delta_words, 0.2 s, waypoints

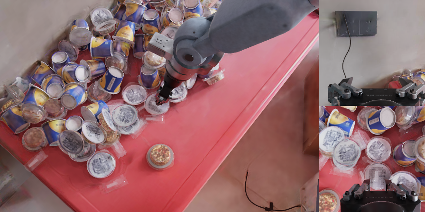R 2 831 509, -25 96 11, 41 0 91, 30. L -400 661 169, -57 28 77, 80 0 59, 104. Camera 892, 0 86 51, 100 0 0

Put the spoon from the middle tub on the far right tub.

R down 6 near 1 tipaway 0 close 1
